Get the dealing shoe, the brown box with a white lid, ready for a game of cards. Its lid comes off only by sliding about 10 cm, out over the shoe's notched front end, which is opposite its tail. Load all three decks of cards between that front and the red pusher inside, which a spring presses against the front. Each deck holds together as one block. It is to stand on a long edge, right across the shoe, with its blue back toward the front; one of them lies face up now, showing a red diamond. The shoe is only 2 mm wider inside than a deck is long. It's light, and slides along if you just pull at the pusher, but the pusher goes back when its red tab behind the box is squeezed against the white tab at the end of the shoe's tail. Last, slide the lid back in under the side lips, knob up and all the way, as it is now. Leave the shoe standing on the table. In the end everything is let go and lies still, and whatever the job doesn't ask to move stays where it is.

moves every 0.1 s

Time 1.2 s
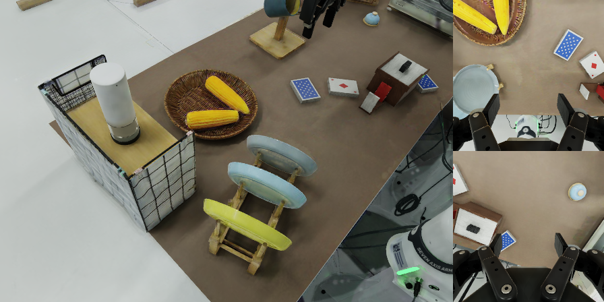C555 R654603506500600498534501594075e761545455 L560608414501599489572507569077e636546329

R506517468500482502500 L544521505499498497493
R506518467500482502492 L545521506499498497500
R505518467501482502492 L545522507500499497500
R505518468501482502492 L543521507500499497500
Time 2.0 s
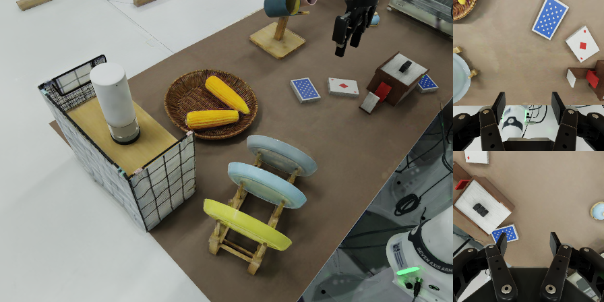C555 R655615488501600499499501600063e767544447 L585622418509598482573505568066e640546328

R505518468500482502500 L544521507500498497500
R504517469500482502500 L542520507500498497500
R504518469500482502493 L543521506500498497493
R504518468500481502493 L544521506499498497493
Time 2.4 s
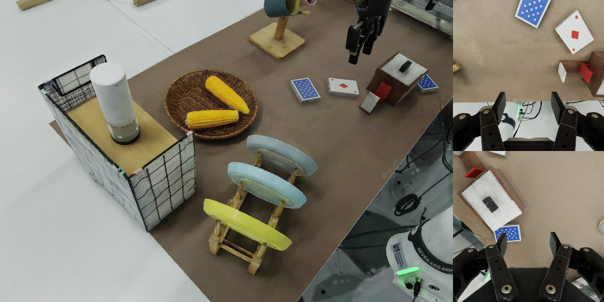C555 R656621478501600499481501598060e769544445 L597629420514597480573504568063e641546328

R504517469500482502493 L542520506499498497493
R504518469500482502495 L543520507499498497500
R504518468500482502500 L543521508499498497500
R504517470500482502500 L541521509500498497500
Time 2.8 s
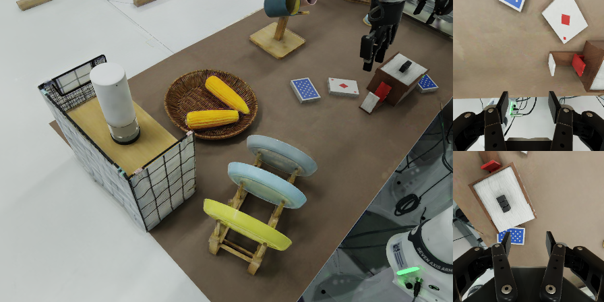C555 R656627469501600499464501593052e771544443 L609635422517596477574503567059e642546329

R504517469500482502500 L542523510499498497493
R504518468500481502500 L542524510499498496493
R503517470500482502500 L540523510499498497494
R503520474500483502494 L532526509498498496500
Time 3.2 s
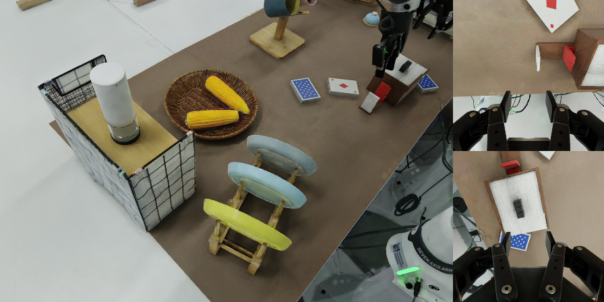C555 R656633460502600500448501585052e772544442 L621642423521594474574502567052e643546331

R503521480500485502494 L524526508498498496500
R503522485500487502494 L517525507498498496500
R502519488500489502500 L513521507499498497500
R501516492499492501500 L509518506499498497500
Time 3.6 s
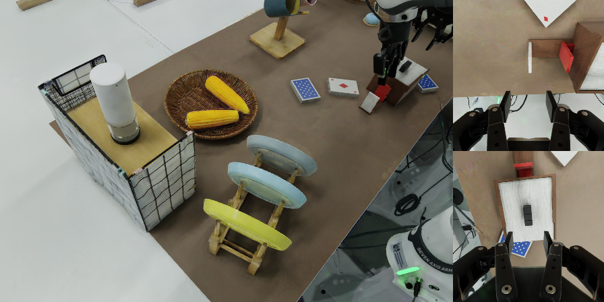C555 R657639455501600501438500578046e772545441 L626649424524593471574502567052e641547334

R500514495499494501500 L507514505
R499512497499495501500 L506511505
R498512497499495501500 L505510505500499498500
R497512497499496501500 L505509505
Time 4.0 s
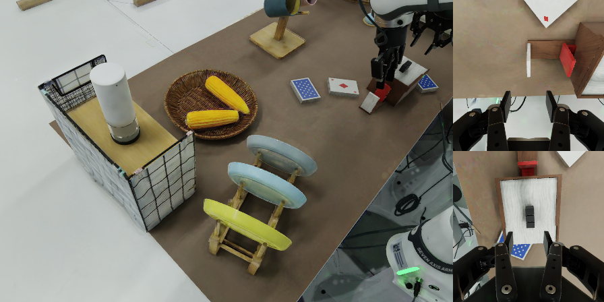C555 R658642455501600501435500576046e772545441 L626652424526592469574502567052e640548336

R497512497499496501500 L505510505
R497511497499496501500 L504509505501499498500
R497508498499497501500 L504507505
R497505498499497501500 L504504505
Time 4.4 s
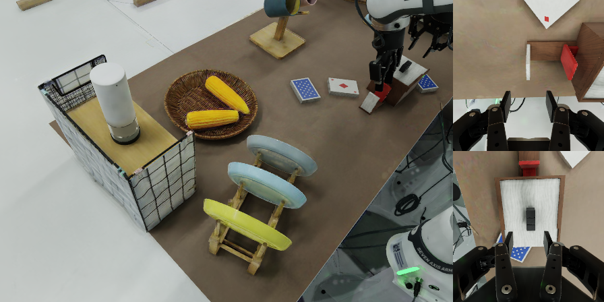C555 R658645455501600501433500575046e772545442 L626654424527591468574502567052e639548338

R497503498 L504502505
R497502498 L503501505
R497502498 L503500505
R497502498 L503500505
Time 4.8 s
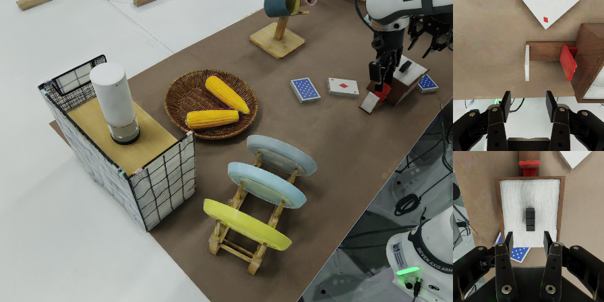C555 R658645455501600501432500574046e772545442 L627655425527591469574501568052e639548338

R497502498 L503500503
R498501497 L502500502
R499500498
hold
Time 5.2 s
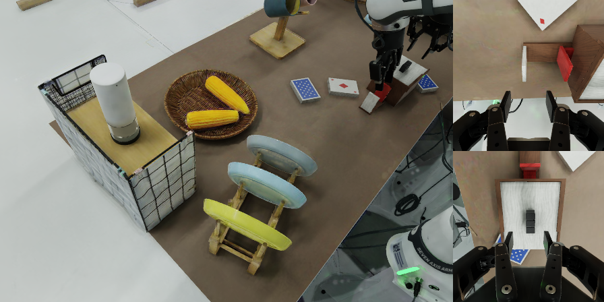C555 R657646454500600500432500573046e771545442 L627655426528591470573500568052e639548338

hold
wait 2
R497503499 L497504498
R495507499 L494509498
R494516498 L493518497
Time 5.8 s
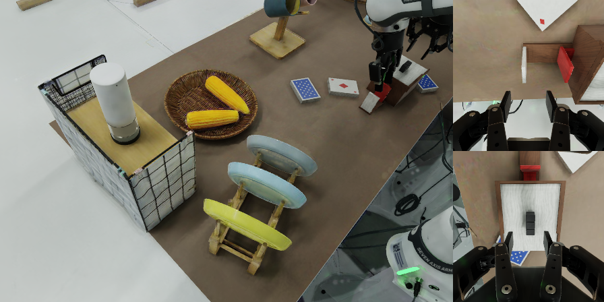C555 R656646454500600500431500573046e771544442 L627656425528591470574500568052e639548338

R494522498 L492524497
R496521500 L492522498
R498520501 L493521499
R499518503 L494519500
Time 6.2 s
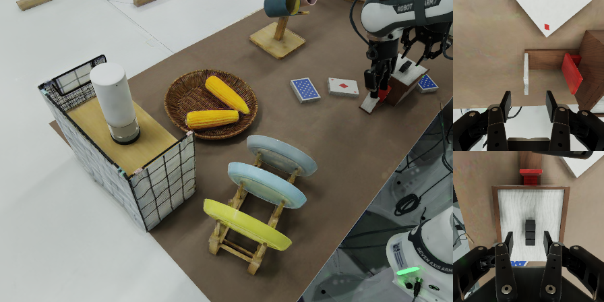C555 R655652453500600498431501572046e767544444 L626662425528591471573500568052e638549340

R500515503 L495517500
R500513503 L495514499
R501509504 L495510499
R501508504 L495508500
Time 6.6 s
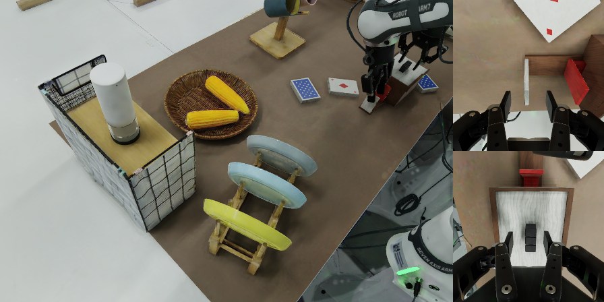C555 R655656452500600498431502572046e766544445 L626666425528591470573499568052e637549342

R501508505503502500500 L495508500
R501509505503502500500 L496510500
R501509504503502499500 L496510500
R501506504503502499500 L496507500
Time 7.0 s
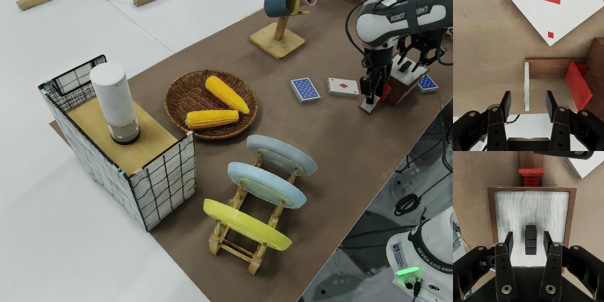C555 R655658452500600497431502572046e765545445 L626668425528591471573499568052e637550342

R500504505503502499500 L496505500
R500502505503502500460 L496502500499500501460
R500502505503502500460 L496502500499500501460
R501502505503502499460 L496501500499500501460
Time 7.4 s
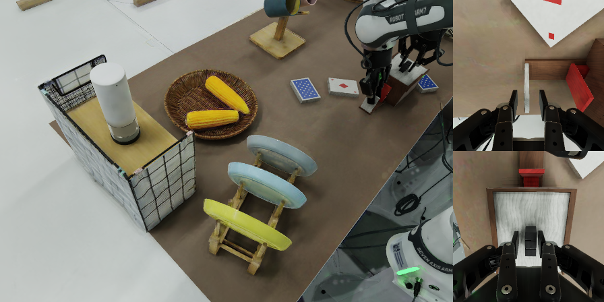C555 R655658453499600498431501572023e765545445 L626669425528591471573499568025e637550343

R501502505503502499471 L496501500499500501467
R501502503502501499484 L496502500499500501483
R501501503501501499484 L497502500499500501491
R501501502500500499484 L498502501500500500493
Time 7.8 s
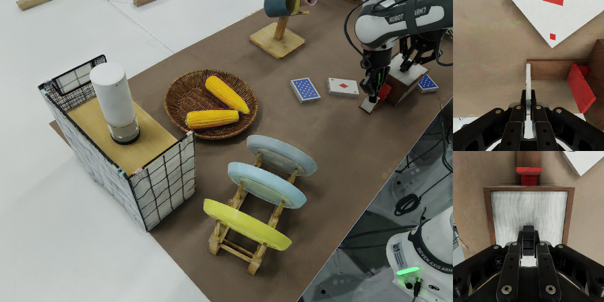C555 R655658453499600500432500573017e765545445 L626669425528591470573500568007e637550343

R501501502 L498502501500500500493
R501501502 L498502501500500500493
R501501502 L498502501
R501501502 L498502501
R501501501 L498502501
L498502501
L498502501
L498502501
L498502501
L498502501
L498502501
L498502500
R506501505 L498502500
R510501509 L498502500
R519501516 L498502500
R527501524 L498502500
R535501531 L498502500
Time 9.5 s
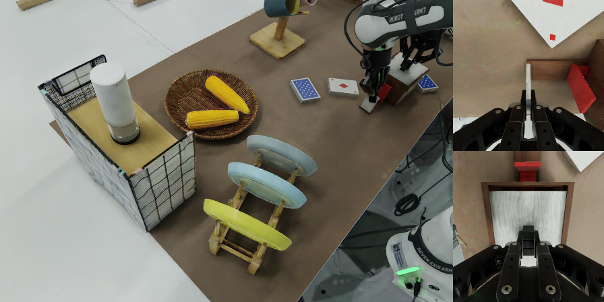C555 R656658455500600500432500573017e766545445 L625669425528591471573500568007e637550343

R541502535 L498502500
R543502535 L498502499
R544501534 L499502498
R544501532 L499502498
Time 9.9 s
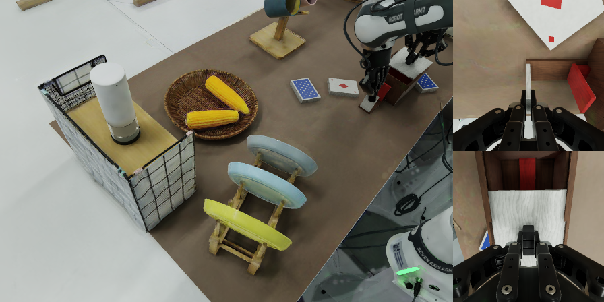C555 R663658463501600501432500573017e770544443 L625669425528592471573499568007e637550343

R500500500500500500490 L500500500
R500500500
R495500494
R495500494
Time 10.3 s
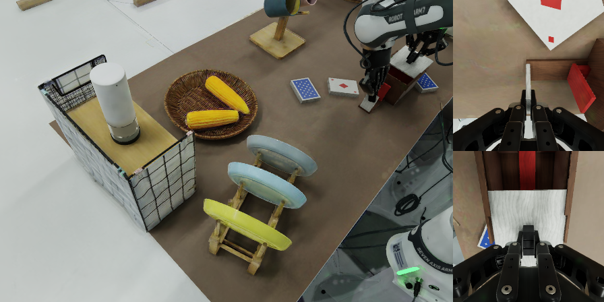C555 R664658465502600501432500573017e771544443 L625669425528592471573499568007e636550343

R495500494
R495500494
R498500497 L500500500500500500514
R500500499 L500500500500500500506
R505500503 L500500500500500500506
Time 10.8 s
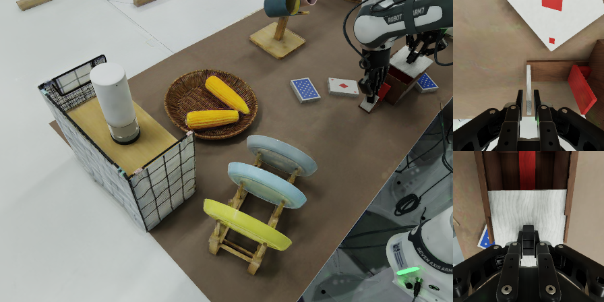C555 R664658465502600501432500573017e771544443 L625670425528591471573499568016e636550343

R509500507 L501498500500500500495
R513500511 L502495500
R517500515 L502493501
R522500519 L502493500
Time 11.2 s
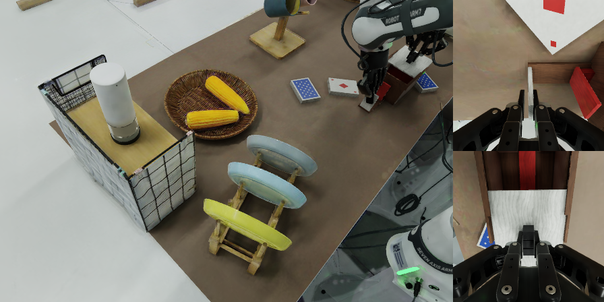C555 R665658466502600501432501573017e771544443 L625671426528591471573499569013e636550344

R525500521 L503494499
R529500523 L503495497
R531499523 L502496496
R535494526 L502498495
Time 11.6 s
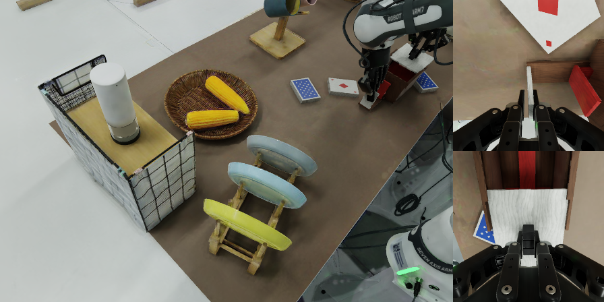C555 R669658471503600501432501574017e774544442 L625669427528592472573499568013e636550344

R539489528 L502499495
R538484533 L502500494
R535478535 L501500495
R514478534500498503490 L500500497499500500527
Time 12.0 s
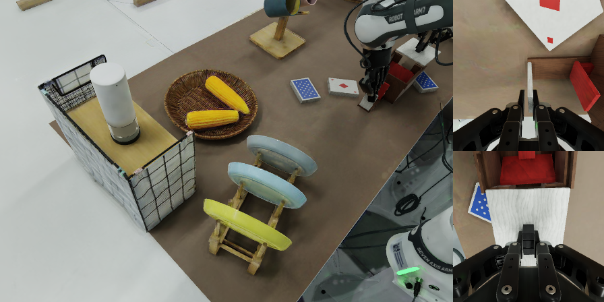C555 R678657482504600500433503574017e777545441 L625669426528592471573499568014e637550343

R494481533500498504490 L500500499499500500527
R479485532500498503490 L500500499500500500526
R478489522499497503490 L499500501500500500512
R470492523499497502490
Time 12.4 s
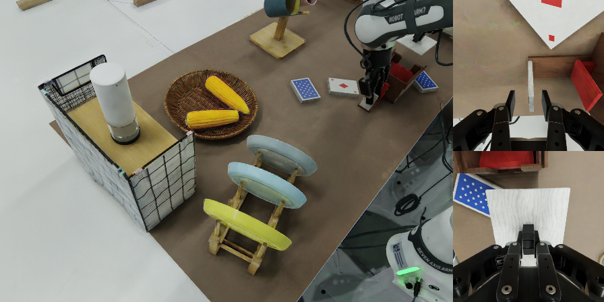C555 R676655491503600502433501575017e775544443 L626669425528591471573500568040e637550343

R465494526498497502490
R459494531499498503490
R465494525498498503490
R461498523499498503490 L500496501
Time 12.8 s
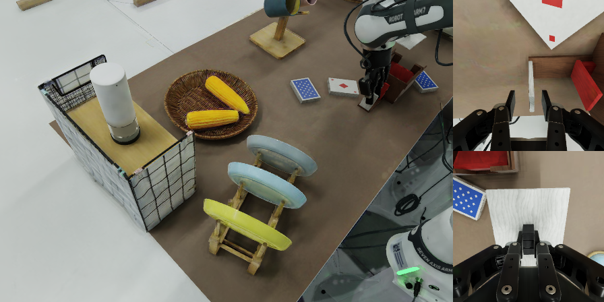C555 R668656498504600501433502574017e766544451 L625669425528591471573500568040e637550343

R457501521499498503490 L500492501
R451503521500498503490 L500488501501500500500
R459501516499499503490 L500489501
R457505512499500503490 L500485502502501501500
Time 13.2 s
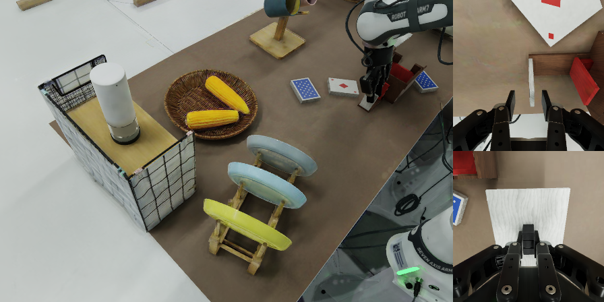C555 R659659504504600500431503573017e757546459 L625667425527592471573499568040e637549341

R454508508500500503490 L500481502
R449510506501501504490 L500477501502501501500
R456506502501501504490 L500481501
R454508499500501503490 L502480502502502501500
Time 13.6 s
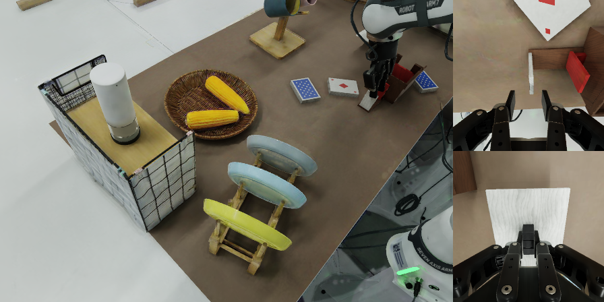C555 R649664507504600500432503573017e748549466 L625661425526593473574499568040e639548338

R452510498500500503490 L504478503503502501500
R447512497501500503490 L505476503504503501500
R455508496501501504490 L506480503503503501500
R456511496501501504490 L519483507507505503507
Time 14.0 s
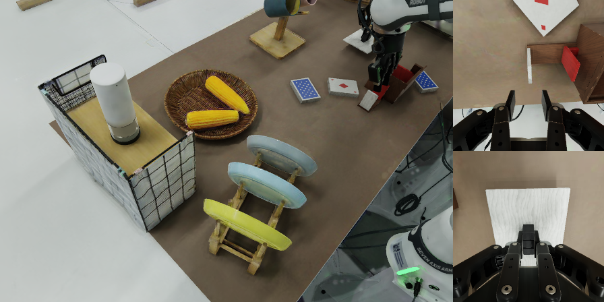C555 R639670507504600500431503573017e739554472 L626655425524594476575498567040e642547334

R456512497501501504490 L532487511510507505507
R459510497501500503490 L536491511511507506507
R467509497501500503490 L542496513514507507507
R475508497501501503490 L544500514515506508507
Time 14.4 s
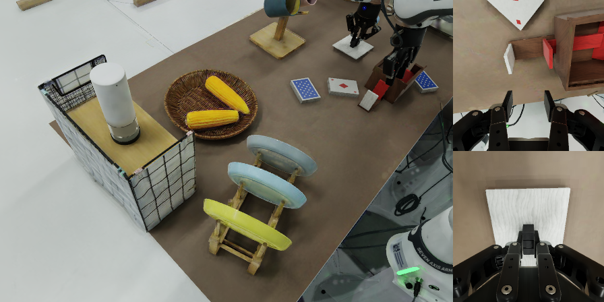C555 R632677507505600500431503573017e733558476 L636651429517597483580497559051e646546329

R481505498501501504490 L542503513515505507507
R485502498501500504490 L544504513516505507508
R487501498501500504490 L545504514516505507508
R488502497501500503490 L543504513516504507507
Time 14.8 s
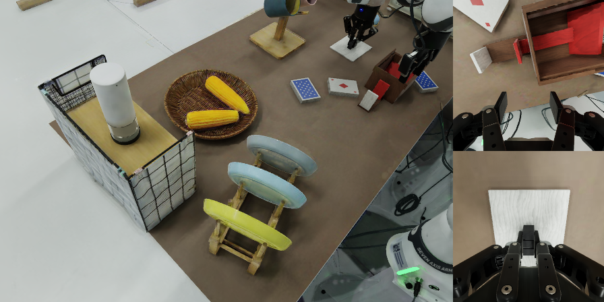C555 R631678507504600500432503573017e731560477 L648652433508600496585495552062e651545322

R488502497501500503490 L544504514516504507507
R488502497501500503490 L544506514516505507507
R488502497501500503490 L541506514516505507507
R488502497501500503490 L541509514516505508507
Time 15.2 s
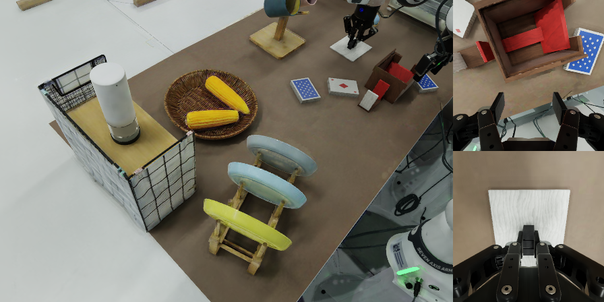C555 R631678507504600500432503573017e731560477 L662653437502600510589494544069e655546318

R488502497501500503490 L542510515516505508507
R488502497501500503490 L541511514515504507506
R488502497501500503490 L543512515515505507507
R488502497501500503490 L544514516516505507507
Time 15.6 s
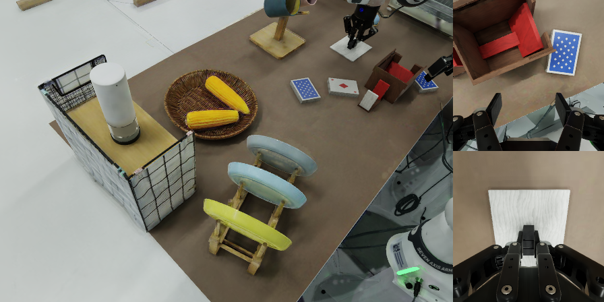C555 R631678507504600500432503573017e731560477 L673655440494597524593496537079e657546317

R488502497501500503490 L544515516515505506507
R488502497501500503490 L541519517514505505505
R488502497501500503490 L535521518513505503505
R488502497501500503490 L529520519512504501505
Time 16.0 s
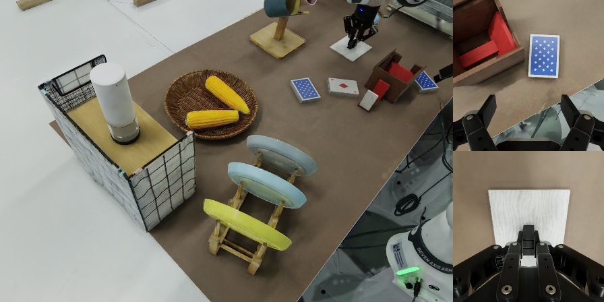C555 R631678507504600500432503573017e731560477 L684659443487592538595501530088e659546320

R488502497501500503490 L526519517509503499500
R488502497501500503490 L521514513507502498500
R488502497501500503490 L517512512505501497500
R488502497501500503490 L514510513505501496500
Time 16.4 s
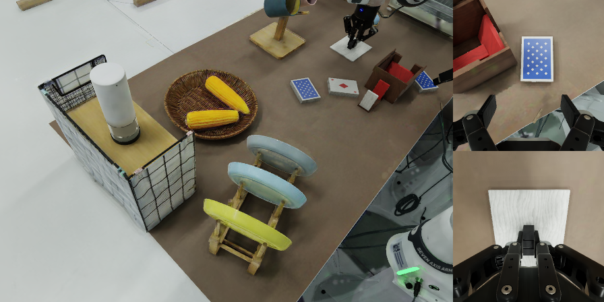C555 R631678507504600500432503573017e731560477 L686664445484588544596504527088e659547325

R488502497501500503490 L513509513504501496500
R488502497501500503490 L513509513504501495500
R488502497501500503490 L514509512503501495500
R488502497501500503490 L514509512503501494500
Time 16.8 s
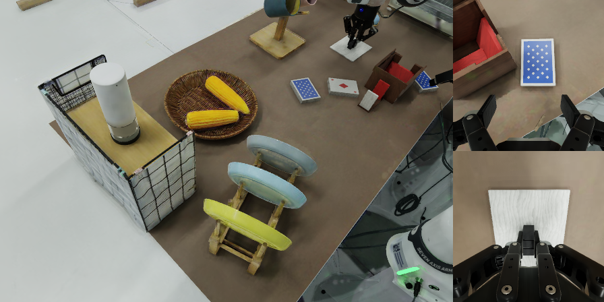C555 R631678507504600500432503573017e731560477 L685667447483587547596505526088e657547329

R488502497501500503490 L515508511503500494500
R488502497501500503490 L515505510502500494500
R488502497501500503490 L516502508501500494500
R488502497501500503490 L515500507501500494500
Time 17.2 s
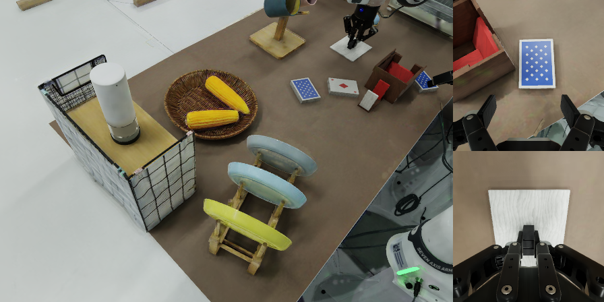C555 R631678507504600500432503573017e731560477 L686669448484586548597504525088e655547333

R488502497501500503490 L514499506501500494500
R488502497501500503490 L513498505501500494500
R489502497501500503490 L513498505501499494500
R489502497501500503490 L511499504501499495500
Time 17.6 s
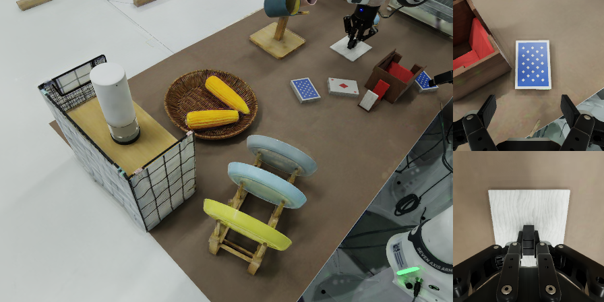C555 R631678507504600500432503573017e731560477 L687668449486586549597502526088e654547334

R488502497501500503490 L508500503501500497500
R489502497501500503490 L505501502
R489502497501500503490 L502501501
R489502497501500503490
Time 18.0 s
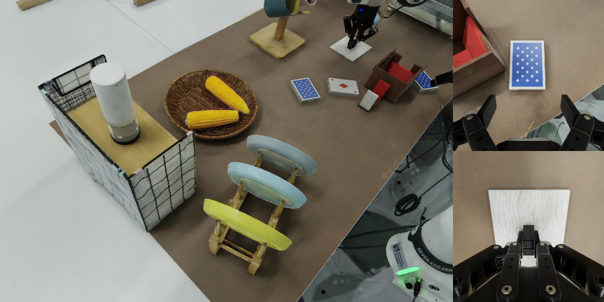C555 R631678507504600500432503573017e731560477 L689669450488586549597499525088e653548335

R489502497501500503490
R489502497501500503490
R489502497501500503490
R489502497501500503490
